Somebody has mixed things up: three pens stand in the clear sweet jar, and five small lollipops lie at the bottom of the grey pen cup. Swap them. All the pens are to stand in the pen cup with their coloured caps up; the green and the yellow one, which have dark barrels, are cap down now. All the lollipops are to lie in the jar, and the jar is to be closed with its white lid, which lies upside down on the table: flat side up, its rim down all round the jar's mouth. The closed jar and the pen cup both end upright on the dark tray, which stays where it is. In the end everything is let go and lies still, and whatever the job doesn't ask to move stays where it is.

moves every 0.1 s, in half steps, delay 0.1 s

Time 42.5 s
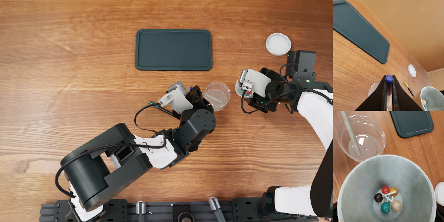C571 R560701339468586541529468590063 L519696338516533593571431512009

R524488524508506441490 L475394517504506504492
R523504520502506455490 L471398527506512508492
R523500520501508470490 L457424541505522530492
R516498518501506482490 L448444550502530547492
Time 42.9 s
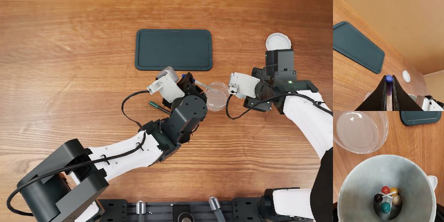C571 R560701339493590542518460590063 L511680341516532593573432511009

R510492518501504490490 L441460560501540562492
R506490520503502494490 L441466566502550572492
R502490521 L444484571498558579492
R500490520 L448502573494562584492
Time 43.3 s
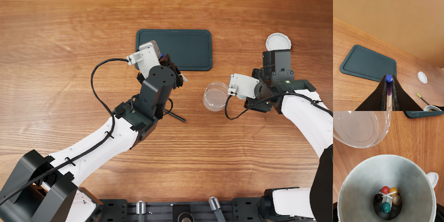C571 R562702339497591541517460590063 L494674351516540590591458503009

R499492516 L460500564495562576492
R499494510 L467498560498558568492
R500498506 L483492548502548549492
L496482544507536535492
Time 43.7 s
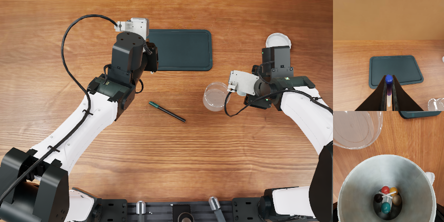C571 R562701341498590543517458589063 L481672362519550585598493482009

L509490528506526520492
L514504517500518511492
L513514510497510506492
L511514508496506501492
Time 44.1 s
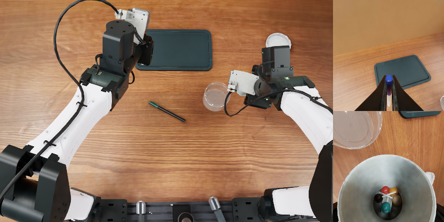C571 R562701341498590543517458589063 L480669365523549584596505471009

L510514510496504501492
L510514510494504500492
L507512507
L504504504
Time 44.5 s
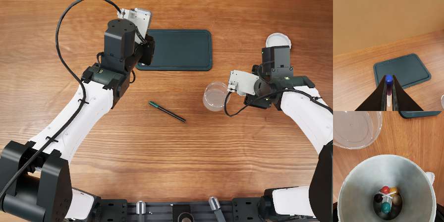C571 R562701341498590543517458589063 L481670366524550583595505470009

hold
hold
hold
hold
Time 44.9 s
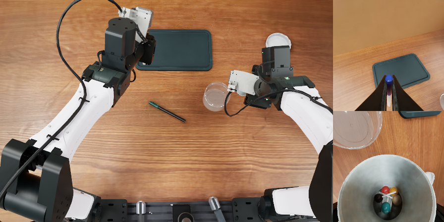C571 R562701342498590543517458589063 L481670366525550583595505469009

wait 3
R496490496504502501490
R490480490507504501490
R480474489507504499490
R473470490508502494490
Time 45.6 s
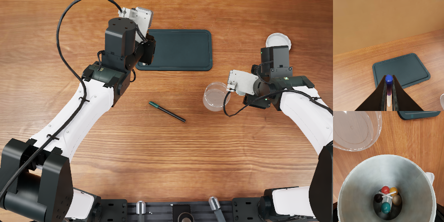C571 R561700342498590544517457589063 L481671366525551583595505469009

R474490486503504480490
R479506485495506468490
R486504489497508455490
R494500497501510445490
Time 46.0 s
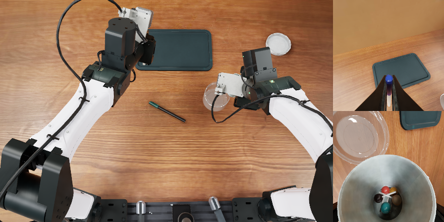C571 R554699340506590544511456589063 L481671366525551583595505469009

R501492499505510441490
R504486501508510441490
R506484503509510442490
R506482503511510443490
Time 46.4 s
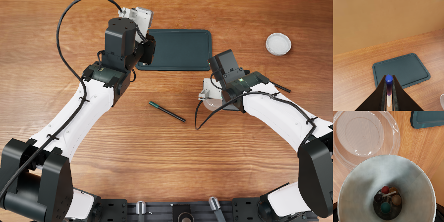C571 R549700339530585543498456590063 L481671366525551583595505469009

R506482503511508446490
R504480504512508450490
R504480504512506453490
R504480504512506456490
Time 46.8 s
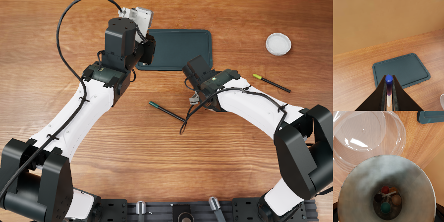C571 R546700339550575543487457589063 L481671366525551583595505469009

R503480503512504456490
R503480503511504457490
R500480503511502457490
R497482506511502457490
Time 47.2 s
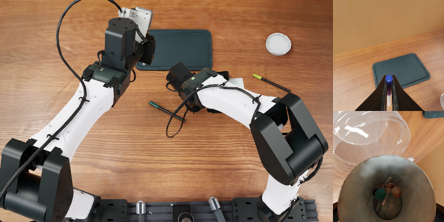C571 R545699338565562543479460589063 L481671366525551583595505469009

R494482506514500457490
R493484507515500459490
R493484507515498462490
R493484510517498466490
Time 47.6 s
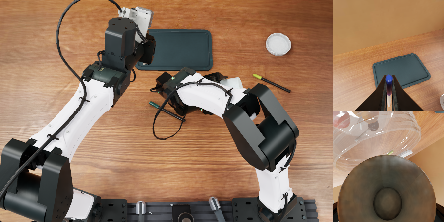C571 R543698338577547543470467590063 L481671366525551583595505469009

R494486511514496474490
R496488510513496481490
R499488507510496487490
R500490506507496490490
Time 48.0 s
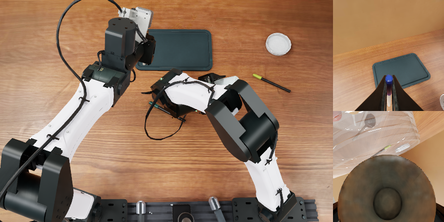C571 R542698339582536544467467588063 L481671366525551583595505469009

R500492503504496493490
R501494501503494491490
R503494500500494492490
R503496500500496492490
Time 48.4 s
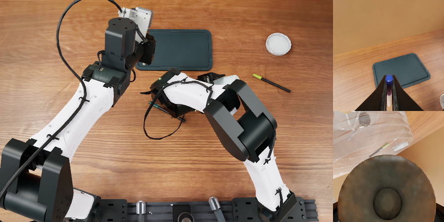C571 R541697339582534546466465587063 L481671366525551583595505469009

R506498497499498493490
R504502499
R503502497
R503502497
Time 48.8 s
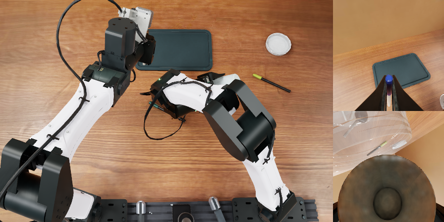C571 R541696340582532547464465587063 L481671366525551583595505469009

R503504497
R503504497
R503504497
hold
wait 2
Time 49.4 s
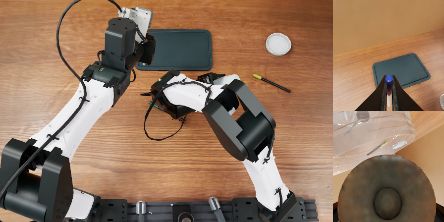C571 R542697339583531547464466587063 L481671366525551583595505469009

hold
R500480500501500504490
R499460501507500507490
R518464496502504516490
R537470491497510523490
R537468494498508540490
R535468498495506551490
